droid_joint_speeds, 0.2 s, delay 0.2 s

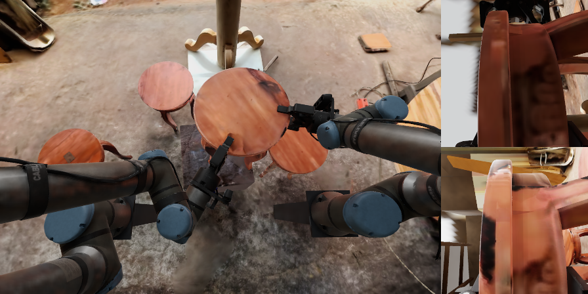R joints -70 -92 -145 -123 213 -91, 318 -184 806, 23 97 -2, 0 -2 -100, 74. L joints -155 -96 -141 -124 -125 -89, 220 -28 804, 85 -52 -2, -1 3 -100, 74. Camera 16 6 1428, 29 -1 -96, -1 -100 0

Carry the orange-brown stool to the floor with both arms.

[-0.01, 0.00, 0.00, 0.00, 0.00, 0.00, 0.61, 0.02, -0.01, 0.00, 0.01, 0.01, 0.00, 0.61]
